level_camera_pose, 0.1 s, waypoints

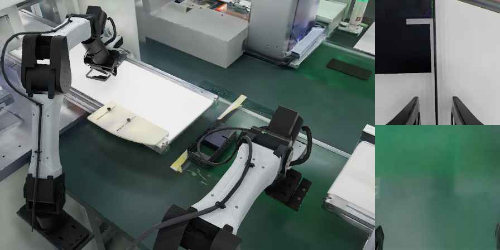R 190 649 506, 27 89 37, 80 0 -60, 97. L -260 704 1037, 15 91 39, 94 -1 -34, 29. Camera 822, 0 67 74, 100 0 0
R548662377527589537580500440097 L435676509515591539594499466029

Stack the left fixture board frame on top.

R548662377528589536580499440098 L435676509515590542594500467030
